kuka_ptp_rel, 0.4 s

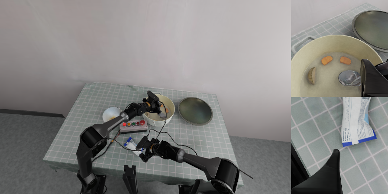R joints 58 83 -46 -6 27 4, 179 0 101, 27 42 -87, 85 -52 1, 80. L joints -39 105 -87 -15 16 18, 434 -56 225, 65 -57 -51, -66 -75 0, 19. Camera -123 -6 928, 65 4 -76, 10 -99 3

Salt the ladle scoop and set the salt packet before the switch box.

R: GRIP(80.1)
L: PTP_REL {A1 1.98, A2 -5.42, A3 7.65, A4 -10.62, A5 -1.39, A6 11.43}
L: GRIP(0.0)
